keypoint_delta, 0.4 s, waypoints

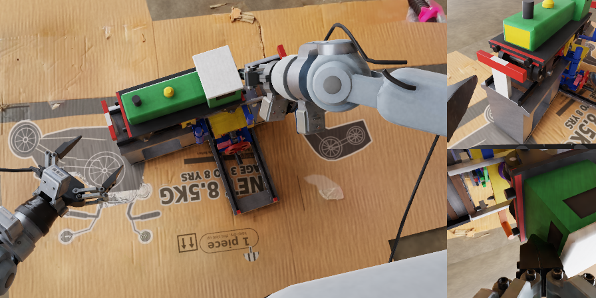R 29 951 424, -50 77 40, -86 -40 -31, 0. L -233 961 266, 56 29 78, 82 -2 -58, 101. Camera 1206, 0 96 27, 100 0 0

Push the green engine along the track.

R499501498499500498499500498 L501500500498500501498499500
